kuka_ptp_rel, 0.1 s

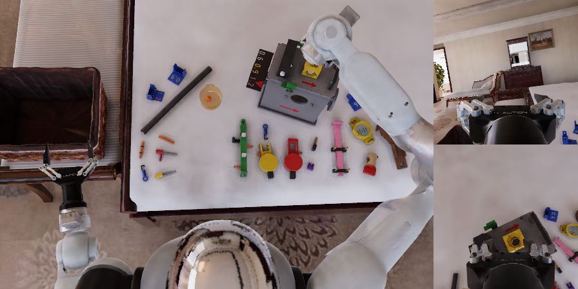R joints 25 44 -48 86 154 -7 86, 637 -288 321, 42 -16 -89, -67 -72 -18, 63. L joints 112 -76 -54 -129 -19 -11 -4, 378 402 302, 98 17 5, 18 -97 -14, 101. Camera 51 11 1278, 31 -1 -95, 0 -100 1

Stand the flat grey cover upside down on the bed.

R: PTP_REL {A1 1.04, A2 -1.20, A3 -2.47, A4 1.70, A5 -0.22, A6 -2.71, A7 -1.87}
R: GRIP(63.1)
